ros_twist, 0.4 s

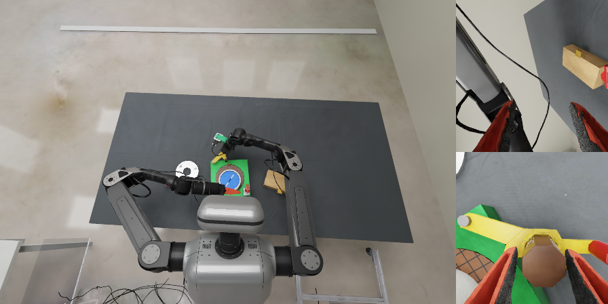R 533 37 124, 15 30 -94, 89 -45 0, 43. L 258 -19 297, -1 -94 -35, 25 34 -91, 49. Camera 78 5 1225, 37 1 -93, 3 -100 0

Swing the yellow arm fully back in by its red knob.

right_twist: {linear: {x: -0.001, y: 0.001, z: 0.050}, angular: {x: 0.00, y: 0.00, z: 0.01}}
right_gripper: {position: 0.043}
left_twist: {linear: {x: 0.000, y: 0.000, z: 0.000}, angular: {x: 0.00, y: 0.00, z: 0.00}}
left_gripper: {position: 0.050}
